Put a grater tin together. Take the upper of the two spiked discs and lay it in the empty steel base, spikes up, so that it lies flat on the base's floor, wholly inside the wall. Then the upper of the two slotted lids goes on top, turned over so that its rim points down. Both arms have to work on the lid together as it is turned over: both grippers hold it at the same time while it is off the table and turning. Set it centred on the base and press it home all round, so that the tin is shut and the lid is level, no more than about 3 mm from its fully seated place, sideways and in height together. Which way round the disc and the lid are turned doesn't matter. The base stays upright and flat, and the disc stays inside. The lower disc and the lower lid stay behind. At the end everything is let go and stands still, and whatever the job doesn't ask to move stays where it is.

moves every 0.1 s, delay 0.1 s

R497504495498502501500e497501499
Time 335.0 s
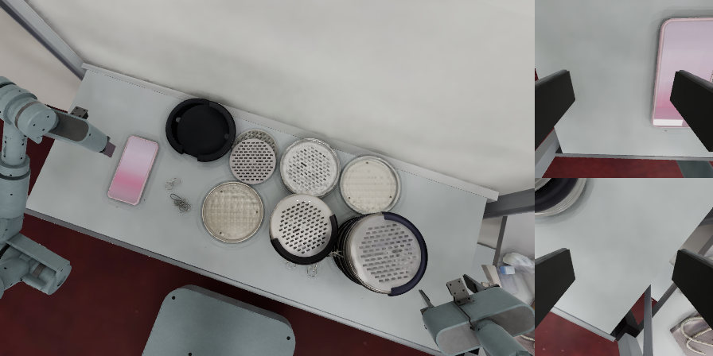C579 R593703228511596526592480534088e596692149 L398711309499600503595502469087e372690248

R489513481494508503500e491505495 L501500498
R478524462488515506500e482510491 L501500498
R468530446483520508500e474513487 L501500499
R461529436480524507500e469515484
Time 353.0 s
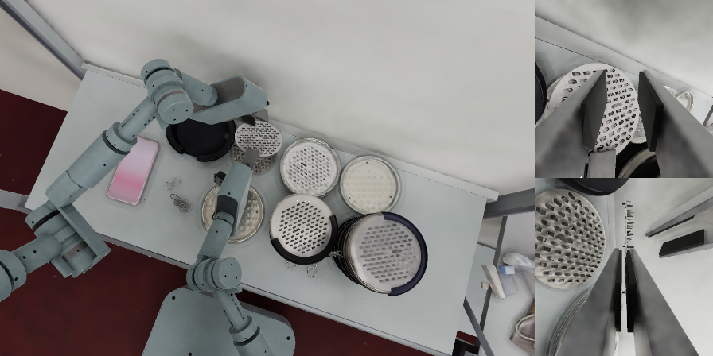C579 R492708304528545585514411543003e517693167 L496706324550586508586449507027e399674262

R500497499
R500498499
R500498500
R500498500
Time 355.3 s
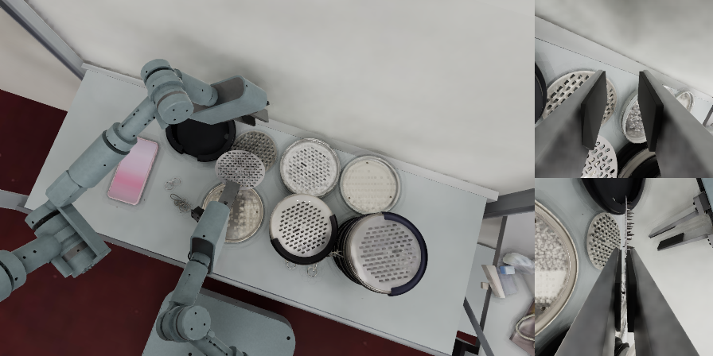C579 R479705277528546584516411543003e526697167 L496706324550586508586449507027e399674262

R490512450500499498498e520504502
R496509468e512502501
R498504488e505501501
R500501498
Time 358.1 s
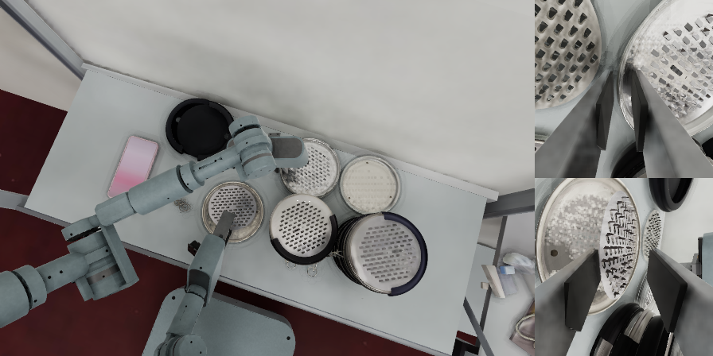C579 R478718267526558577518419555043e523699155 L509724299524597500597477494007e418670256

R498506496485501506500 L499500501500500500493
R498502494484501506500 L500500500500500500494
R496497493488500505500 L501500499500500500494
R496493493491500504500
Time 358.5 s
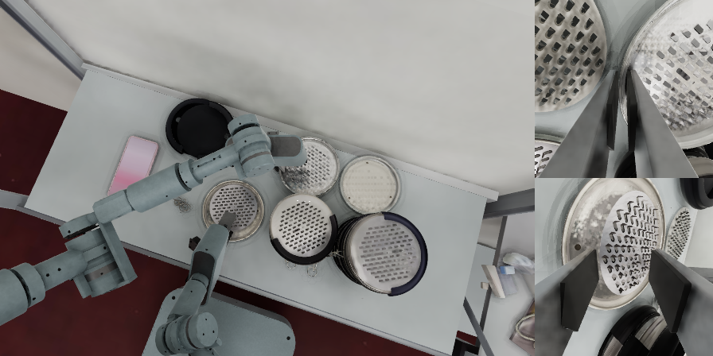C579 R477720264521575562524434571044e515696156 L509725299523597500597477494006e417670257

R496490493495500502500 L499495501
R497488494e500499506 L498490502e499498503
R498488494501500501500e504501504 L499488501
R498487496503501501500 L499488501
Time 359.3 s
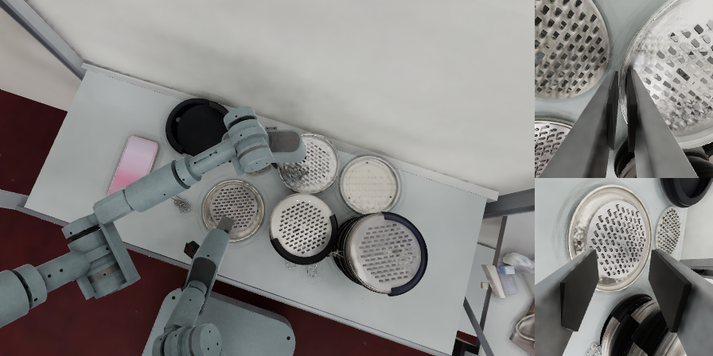C579 R477710261518574565533434567044e515696156 L507717300523597500597477494006e419669256

R505488502506506507500e509504498 L493491502500500498494
R505489502507507509500e510504498 L492492502500500498494
R505490503507508512500 L491493502500501498494e486503508
R505491503507509514500 L491493501e485502509
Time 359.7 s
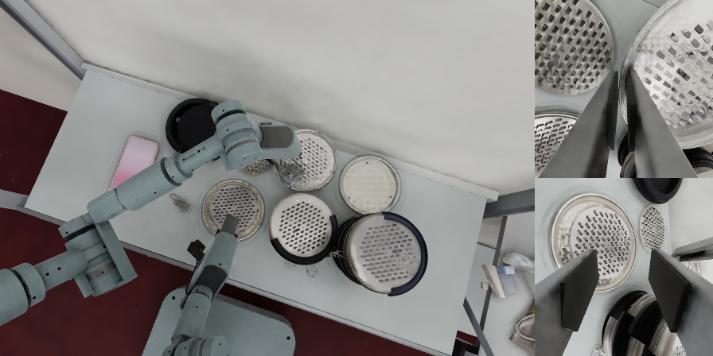C579 R478704262514569570549433556044e517697153 L504713300526596499596474493006e416670257

R505491503507509514500 L490492502500501498494
R505492502507510513500 L491492502
R505492502507510514500e511504495 L491493501500501498494
R505492501507509514500e514505497 L491493501
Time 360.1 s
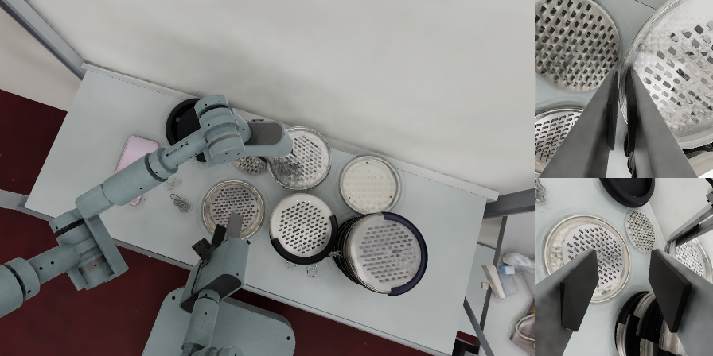C579 R480701263511564576571441540044e519698148 L500709301529596499595471491006e411671259

R506491503507508514500 L491493501500501498494
R505490503507508515500 L491492502
R506492502506507516500 L491493502500501498494
R506493502506507516500e516505495 L491492501500501497494
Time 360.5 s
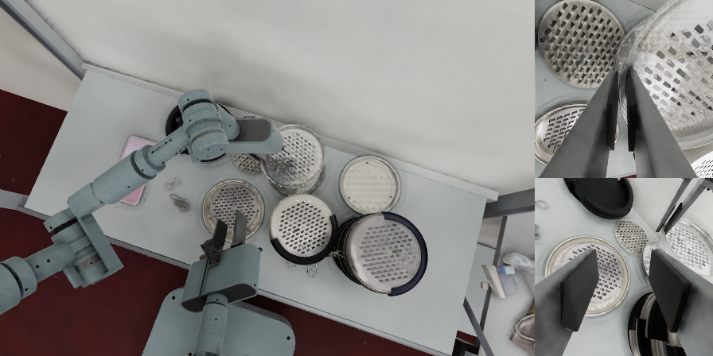C579 R482696265506558581586456525044e523700145 L497706302532595499594468490006e408673260

R506492502506507516500e517505498 L491492501
R506491504506506515500 L491493501500501498494
R506492503506506516500 L491493500500501497494
R506493502505507516500 L491493499500500497494
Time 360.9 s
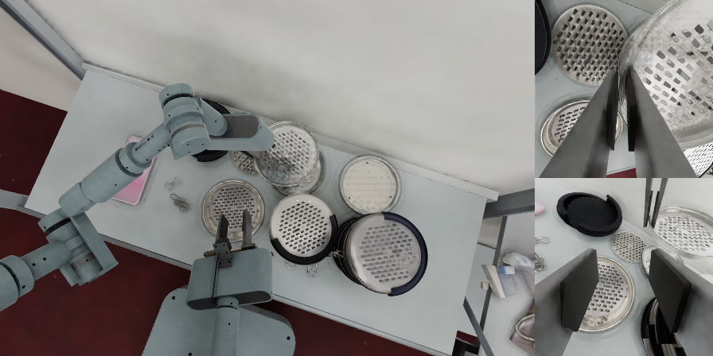C579 R484692266501551586596477513044e528701142 L493703302535594498593465489006e405674260

R506493502504506517500 L491493498500501497494
R505493502504504517500e513503492 L491493497500501497494
R506494502504504517500e515503493 L491493497500501497494
R506493503504504517500 L491493497500501497494
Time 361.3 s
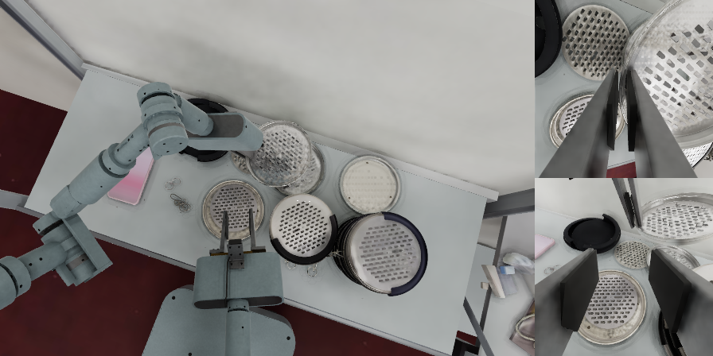C579 R486689267495545589600502505044e531702136 L489699301539592498591461488006e401676259

R506492503503503518500 L491493498500500497494
R506493502503503518500 L491493498500500497494
R507493503504504517500 L491493497500501497494
R506494502503504517500 L491493497500501497494
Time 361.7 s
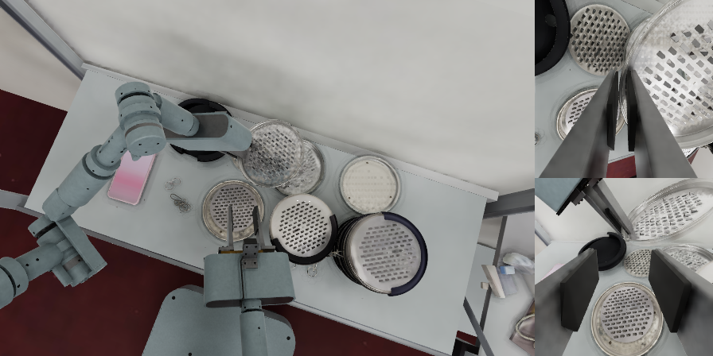C579 R488685269488537592596528501044e534703132 L485696300544590498589457487006e398678258

R505494502503503518500 L491492498500501497494
R506494503503503518500 L491493498500501497494
R506495502501502518500 L491493498500501496494
R506494502500500518500 L491493497500501497494
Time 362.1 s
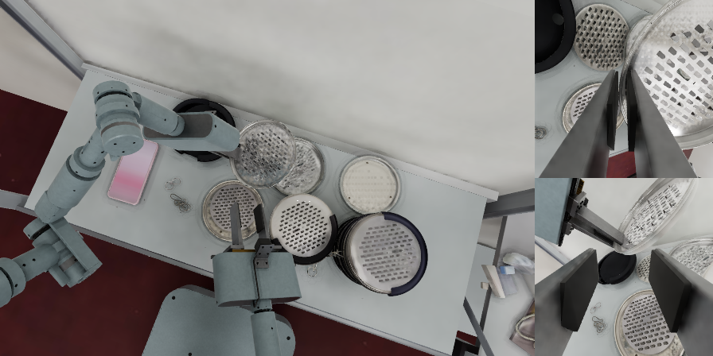C579 R490682270482530594584554499044e536702127 L482693300548588497587452486006e395680258

R506493503501500518500 L490493497500501497494
R506494503501500518500e503499491 L491492498500501497494
R505495502500500519500e501499491 L491493498500500497494
R507495502500501519500 L491493497500500497494
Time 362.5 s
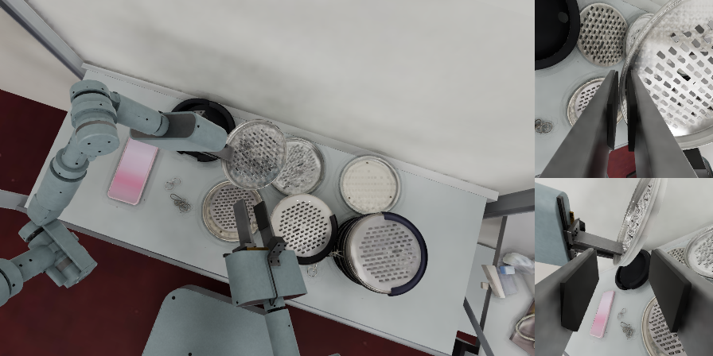C579 R492679271475522594566575500044e539702124 L478689299552585497584448485006e392682257

R506495503500500518500 L491493497500501497494
R506494503500500518500 L491493498500501496494
R506494503500500517500 L491493498500501497494
R505495502500500516500 L491493497500501497494
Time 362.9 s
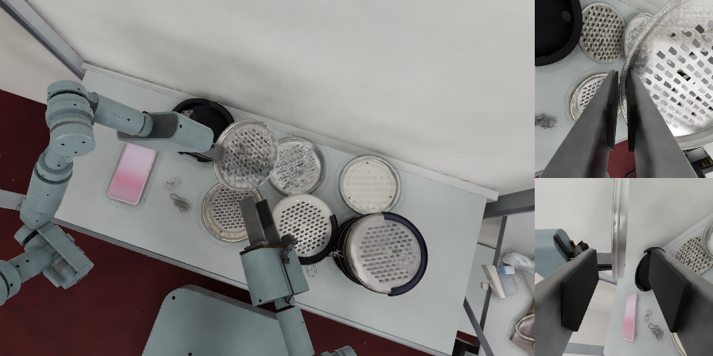C579 R494676272469514594543590500044e542702123 L474687297555583496582445484006e389683256

R503498501500500509500 L496496498
hold
hold
hold
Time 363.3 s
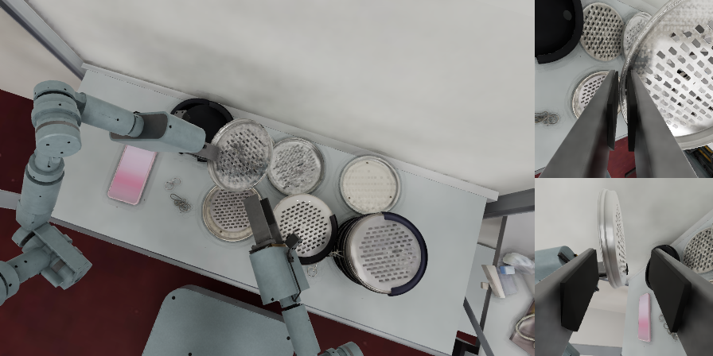C579 R494675272468512594536593500044e543703123 L473685297557582496580443483006e388684255

hold
R498497503499500497500
R496494507499500494500
R495491509499501493500
R495492509499501492500
R495493510499500495492
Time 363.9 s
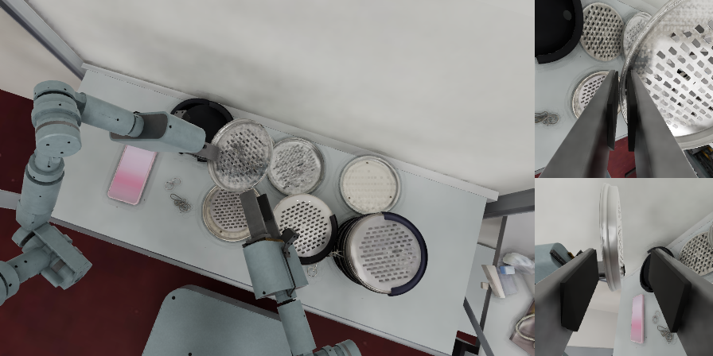C579 R493674275471518594545589497044e539703127 L473685297557582496580443483006e388684255

R496496511500500497492
R496499511500500499492e487499509
R496501511500500500495e488498508
R496501512500501500493
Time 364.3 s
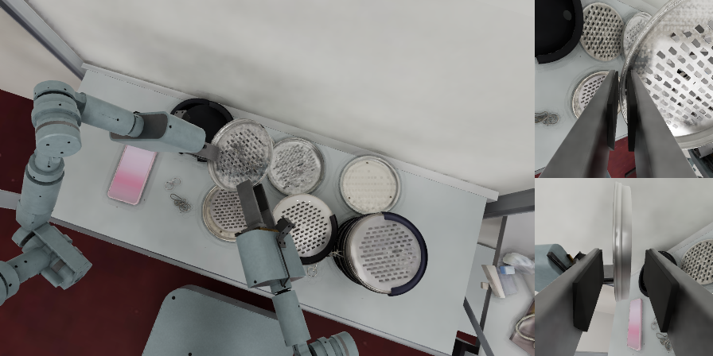C579 R491673279471519594547588497034e534702132 L473685297557582496580443483006e388684255

R496502512500500500495
R497501507500500500486
R500500503500500500487
R500500501500500500478
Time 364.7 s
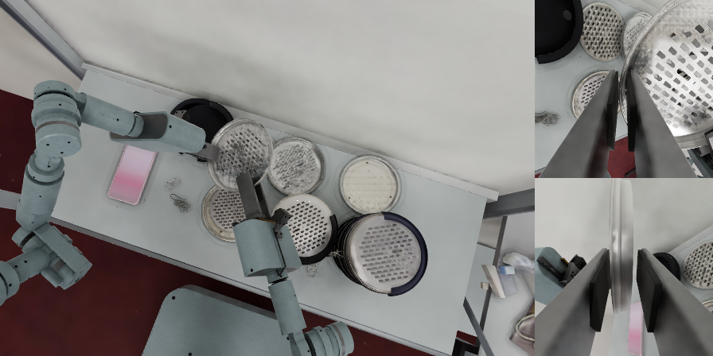C579 R490673283471519594548588497019e532702135 L473685297557582496580443483006e388684255

R500500501500500500482
R500500501500500500487
R500500500500500500487
R500498502502501497487 L501499503502501497494
R500496503503502493490 L503498506503502494494e498506491
